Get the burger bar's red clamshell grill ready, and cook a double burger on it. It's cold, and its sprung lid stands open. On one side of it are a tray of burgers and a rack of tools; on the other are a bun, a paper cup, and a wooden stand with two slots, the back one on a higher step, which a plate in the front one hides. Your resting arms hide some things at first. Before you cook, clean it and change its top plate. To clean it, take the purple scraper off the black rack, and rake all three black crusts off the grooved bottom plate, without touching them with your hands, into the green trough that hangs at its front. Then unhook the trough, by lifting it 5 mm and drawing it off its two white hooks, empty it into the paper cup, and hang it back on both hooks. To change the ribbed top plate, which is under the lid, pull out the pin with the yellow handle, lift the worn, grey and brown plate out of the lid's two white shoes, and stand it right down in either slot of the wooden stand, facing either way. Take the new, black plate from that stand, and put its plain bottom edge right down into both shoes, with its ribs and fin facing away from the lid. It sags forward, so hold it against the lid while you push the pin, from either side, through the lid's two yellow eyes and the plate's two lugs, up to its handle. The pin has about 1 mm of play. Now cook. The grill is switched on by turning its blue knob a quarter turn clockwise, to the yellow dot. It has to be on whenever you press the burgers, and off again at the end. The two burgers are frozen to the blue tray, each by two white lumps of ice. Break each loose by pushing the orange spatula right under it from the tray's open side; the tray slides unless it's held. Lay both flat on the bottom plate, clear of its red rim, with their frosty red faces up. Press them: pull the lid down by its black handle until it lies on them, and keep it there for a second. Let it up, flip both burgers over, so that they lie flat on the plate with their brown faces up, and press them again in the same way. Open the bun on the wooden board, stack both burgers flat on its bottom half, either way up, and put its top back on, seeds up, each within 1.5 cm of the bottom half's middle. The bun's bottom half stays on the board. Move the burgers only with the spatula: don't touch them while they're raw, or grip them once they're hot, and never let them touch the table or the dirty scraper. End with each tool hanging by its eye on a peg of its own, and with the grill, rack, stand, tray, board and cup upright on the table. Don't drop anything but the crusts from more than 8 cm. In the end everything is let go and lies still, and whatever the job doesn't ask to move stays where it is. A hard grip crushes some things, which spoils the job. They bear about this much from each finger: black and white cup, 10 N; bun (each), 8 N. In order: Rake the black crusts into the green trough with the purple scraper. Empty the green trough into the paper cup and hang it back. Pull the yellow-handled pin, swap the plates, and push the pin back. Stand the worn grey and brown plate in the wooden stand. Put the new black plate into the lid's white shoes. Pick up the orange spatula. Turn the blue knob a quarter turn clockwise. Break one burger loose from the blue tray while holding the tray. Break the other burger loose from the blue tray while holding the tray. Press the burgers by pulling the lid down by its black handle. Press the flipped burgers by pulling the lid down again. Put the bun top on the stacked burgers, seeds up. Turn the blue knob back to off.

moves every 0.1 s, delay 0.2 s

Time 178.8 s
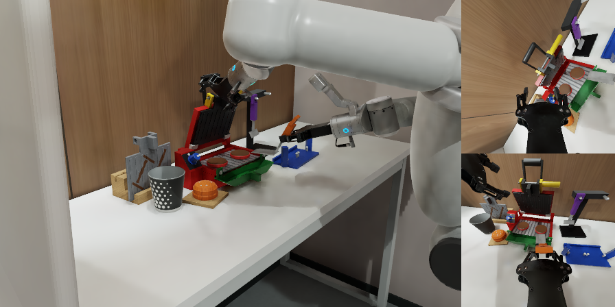C519 R535586535418534546549500587016e656565547 L490558527459549577578563502069e511509398

R487501489499501500490 L500521481503488488500
R488502489e487513487 L500521481503488489500
R488502489e488513486 L500521482504489489500
R488504489 L500522483504490490500
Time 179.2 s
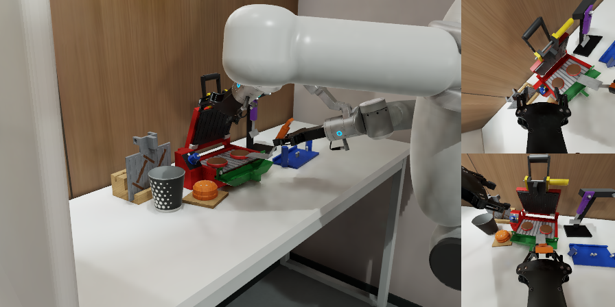C519 R530587531419535547550501586016e651568544 L490567519454554571586547520069e510515394

R487503489499500499490 L499526481503488489500e501508492
R488503489 L500528480504487488500e501508492
R488502490e489511485 L500530479504488488500
R488502490e490513482 L500531478503488488500
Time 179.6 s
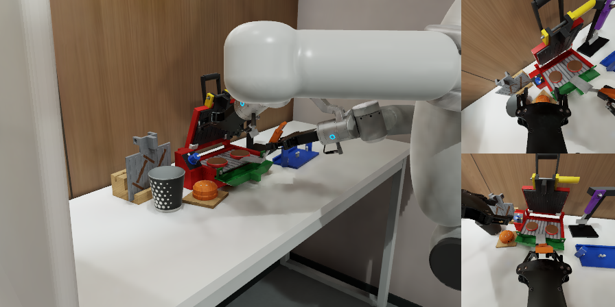C519 R526588527419536547550501586016e646572539 L490576512452558566588531537070e511520391

R494503493 L499518486501493493500
R494502494 L499515489502494494500
R493501494500501499490 L499516488503492493500
R492501493e493509485 L499519485502492493500
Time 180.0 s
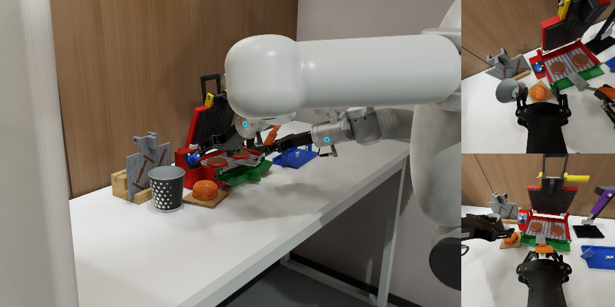C519 R522589524419536547550501586016e642576535 L490586506452562562585517550070e511523388

R495500495e499510486 L499510492501496496500
R497503496 L499508493501496497500
R496502497 L499507493502495496500
R496501496 L499509492501496496500
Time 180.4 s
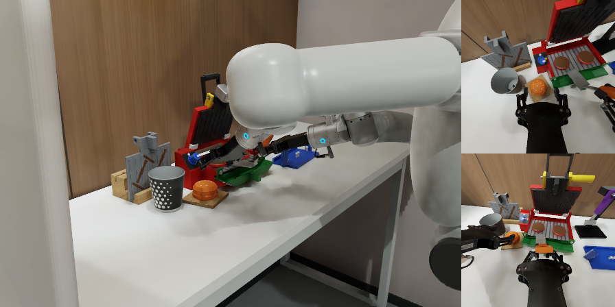C519 R520589522420537547551501586016e640578531 L490592502452564559582509557070e512526386

R497500497e500508489 L498506494501497497500
R497500497e501509487 L498505495501497498500
R498502497 L498505495501497498500
R497501497 L498506495501497497500
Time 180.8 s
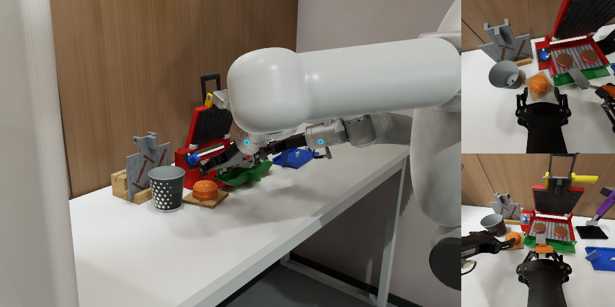C519 R518589521420537547551500586016e639579528 L491595499452566558579504561070e512527385

R497501497 L498505495501496497500
R498500498e500506491 L497502496
Re501505492 L498500498
L498499499
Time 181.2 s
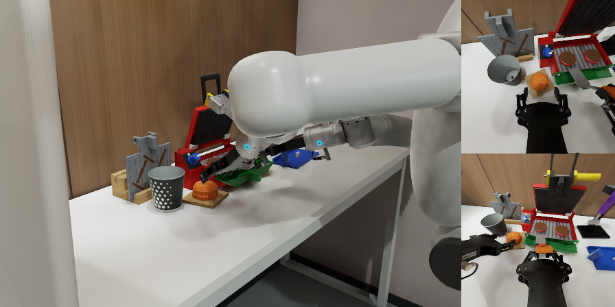C519 R517590520420537547551501586016e639581526 L491598498453567557577500564070e512528384

L498499499
L498499499
L498499499
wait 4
R497503502 L494507507
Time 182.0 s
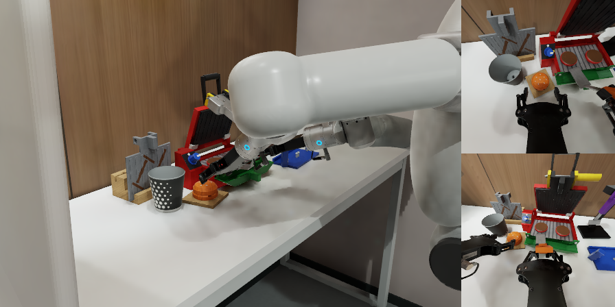C519 R517590520420537547551501586016e639582525 L490598497452567557576500565070e512528385

R494506503 L488514513500501501500
R489503507 L488518515
R484500509e491500494 L489519513
R482499511e489500493 L490517513
R483500511 L491516513
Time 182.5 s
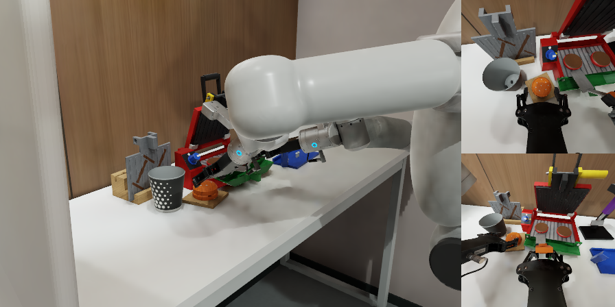C519 R514591522420537547551501586016e638581524 L485603502452567557577500564070e512530389

R483499511 L495510508
R483498511 L500505503
R484498510 L501502501
R486498509
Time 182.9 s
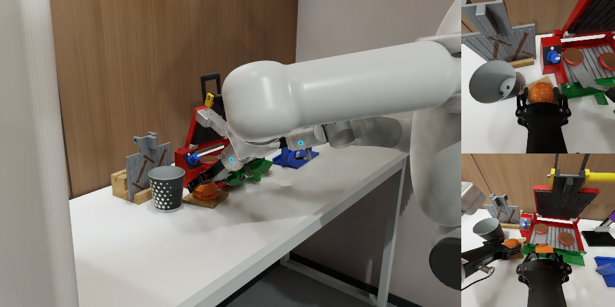C519 R507592526420537547551501586016e633581523 L482607506452567557577500564070e511532394

R488499507
R493499504
R495498503
R494498503
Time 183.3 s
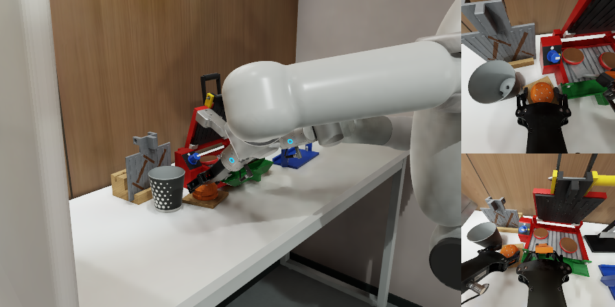C519 R502592529420537547551500586016e630579523 L482608506452567557577500564070e511532394

R493498504e493493506
R493499504e493492506
R494499506
R495500504
